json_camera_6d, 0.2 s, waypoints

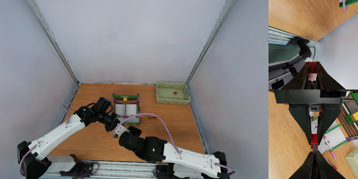R -44 230 631, -41 -12 90, 50 -86 11, 6. L -69 220 662, 76 50 42, 50 -86 11, 12. Camera 895, 0 -63 -77
{"right": {"position": [-0.044, 0.230, 0.631], "rotation": [-0.763, -0.498, -0.412, 0.500, -0.859, 0.113], "gripper": 0.006}, "left": {"position": [-0.069, 0.220, 0.662], "rotation": [-0.417, -0.124, 0.900, 0.500, -0.858, 0.114], "gripper": 0.012}}

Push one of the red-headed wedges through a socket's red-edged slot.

{"right": {"position": [-0.044, 0.230, 0.631], "rotation": [-0.763, -0.498, -0.412, 0.500, -0.859, 0.113], "gripper": 0.023}, "left": {"position": [-0.069, 0.219, 0.662], "rotation": [-0.417, -0.124, 0.900, 0.500, -0.858, 0.114], "gripper": 0.000}}
